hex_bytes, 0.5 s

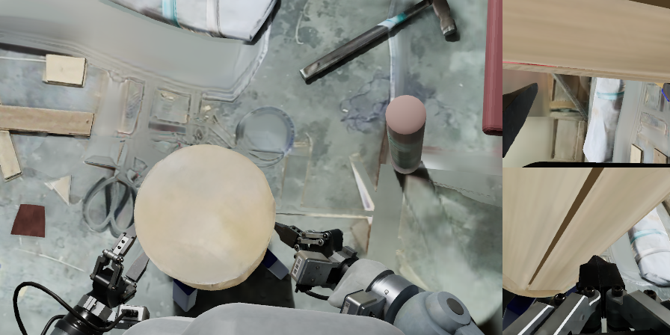R 38 1158 127, -67 52 53, 28 -48 83, 0. L -162 1160 112, 51 24 83, 3 95 -29, 101. Camera 1441, 0 98 19, 100 0 0

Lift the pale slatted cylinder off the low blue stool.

8267E4810800800800FFF8227F481A800800800000
